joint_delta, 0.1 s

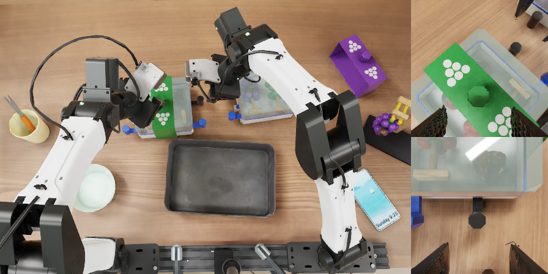R joints 26 131 109 -57 -25 -66, 409 23 89, -3 45 -89, 100 6 0, 45. L joints -5 87 55 -25 22 30, 366 161 142, 47 -42 -78, -65 -76 1, 53. Camera 28 34 902, 30 0 -95, -2 -100 -1

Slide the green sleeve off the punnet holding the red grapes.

R500513504494492495499 L500500500500500500501
